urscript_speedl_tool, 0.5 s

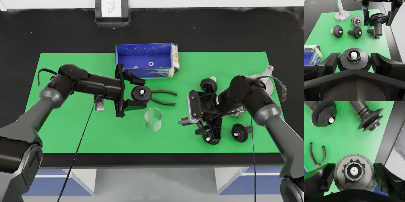R 132 720 348, -38 92 10, 6 13 -99, 65. L -40 679 414, 85 52 11, 6 11 -99, 64. Camera 849, -1 87 50, 100 1 0

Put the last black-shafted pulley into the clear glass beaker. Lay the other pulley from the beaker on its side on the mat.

speedl(in_tool([0.015, 0.002, 0.020, -0.07, -0.04, 0.08]), a=5) # right
rq_move(184) # right
speedl(in_tool([0.019, 0.005, 0.014, -0.01, 0.05, -0.11]), a=5) # left
rq_move(187) # left
